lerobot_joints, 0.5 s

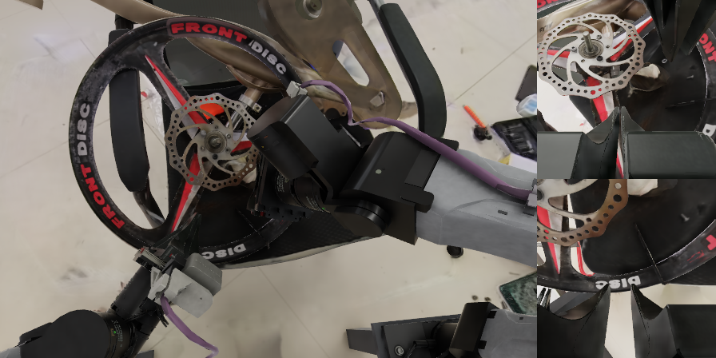R joints 51 86 59 -28 7 58, 228 -18 594, 45 36 -82, -6 -90 -42, 19. L joints -70 76 4 70 -35 29, 203 76 605, 82 -57 -3, -51 -69 -51, 2. Camera 57 3 1044, 42 -8 -90, -9 -99 5
{"right_j1.pos": 50.7, "right_j2.pos": 86.1, "right_j3.pos": 58.8, "right_j4.pos": -28.3, "right_j5.pos": 7.0, "right_j6.pos": 57.9, "right_grip.pos": 22, "left_j1.pos": -70.4, "left_j2.pos": 76.0, "left_j3.pos": 3.7, "left_j4.pos": 70.1, "left_j5.pos": -35.4, "left_j6.pos": 29.3, "left_grip.pos": 2}

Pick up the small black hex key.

{"right_j1.pos": 55.2, "right_j2.pos": 82.4, "right_j3.pos": 50.3, "right_j4.pos": -25.4, "right_j5.pos": 8.1, "right_j6.pos": 36.5, "right_grip.pos": 21, "left_j1.pos": -70.9, "left_j2.pos": 76.0, "left_j3.pos": 3.7, "left_j4.pos": 69.8, "left_j5.pos": -36.1, "left_j6.pos": 29.3, "left_grip.pos": 2}
